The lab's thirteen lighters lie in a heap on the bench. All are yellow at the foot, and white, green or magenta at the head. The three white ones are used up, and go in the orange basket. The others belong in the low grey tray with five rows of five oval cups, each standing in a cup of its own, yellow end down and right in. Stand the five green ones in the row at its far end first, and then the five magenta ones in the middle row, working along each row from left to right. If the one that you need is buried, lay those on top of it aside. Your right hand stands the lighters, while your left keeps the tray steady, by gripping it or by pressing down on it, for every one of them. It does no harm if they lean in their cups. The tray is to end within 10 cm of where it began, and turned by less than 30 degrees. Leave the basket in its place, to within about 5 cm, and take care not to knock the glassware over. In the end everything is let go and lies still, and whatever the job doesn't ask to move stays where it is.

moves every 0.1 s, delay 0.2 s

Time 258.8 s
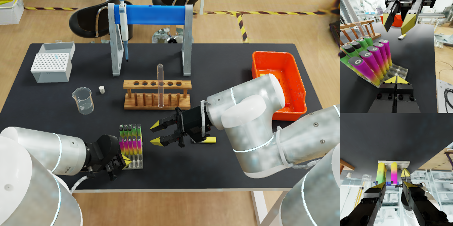C551 R490694385413549497504501400041e635603351 L472713373563571532544501410000e358608305

R499498499
R499498499
hold
hold
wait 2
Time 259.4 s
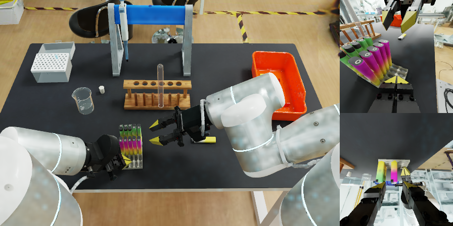C551 R489693385413549497505501400042e635603351 L472713373563571532544501410000e358608305

R501499501502499500500e501500499
R502498503507496500500e500496500
R504496508513493498500e499489502
R505493511518489497500e497483503
R505492513524484496500e495478505
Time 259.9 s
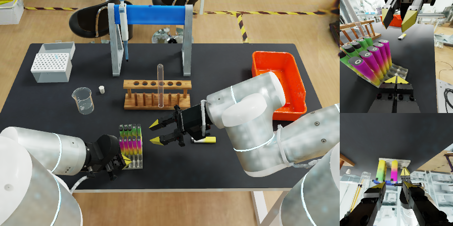C551 R490693385413549496509508401042e635601351 L472713373563571532544501410000e358608305

R507493516528481495500e493474506
R507493515532477494500e491470507
R508494513535473493500e489467508
R509496510535469491500e486465508
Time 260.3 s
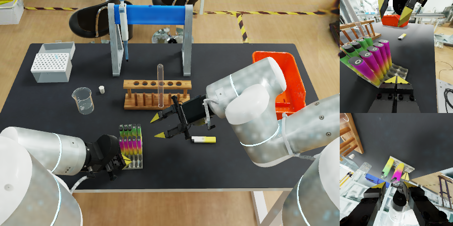C551 R492690388417556494534540415042e633592352 L472713373563571532544501410000e358608305

R510499508535466490500e484464508
R513504509536464489500e481464509
R516508507534461488500e479464509
R519513504532458487500e476465509
